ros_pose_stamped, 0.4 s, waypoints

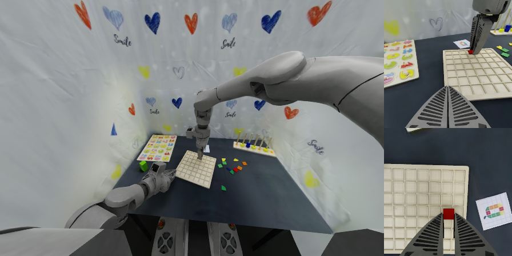R 384 -28 35, 1 0 -100, 94 -34 1, 22. L 276 132 26, 74 -34 -57, -42 -91 -1, 0. Base. Camera -115 25 582, 84 1 -54, 0 -100 0
right_pose: {position: {x: 0.3844, y: -0.0284, z: 0.0347}, orientation: {x: 0.818, y: 0.575, z: 0.005, w: 0.004}}
right_gripper: {position: 0.0221}
left_pose: {position: {x: 0.2758, y: 0.1321, z: 0.0260}, orientation: {x: 0.866, y: -0.195, z: 0.451, w: 0.097}}
left_gripper: {position: 0.0000}
base: {forward: 0.0000, left: 0.0000, turn_left: 0.000}

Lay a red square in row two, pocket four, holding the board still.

right_pose: {position: {x: 0.3817, y: -0.0261, z: 0.0320}, orientation: {x: 0.818, y: 0.575, z: 0.005, w: 0.004}}
right_gripper: {position: 0.0179}
left_pose: {position: {x: 0.2739, y: 0.1321, z: 0.0230}, orientation: {x: 0.867, y: -0.193, z: 0.448, w: 0.100}}
base: {forward: -0.0002, left: -0.0002, turn_left: 0.000}
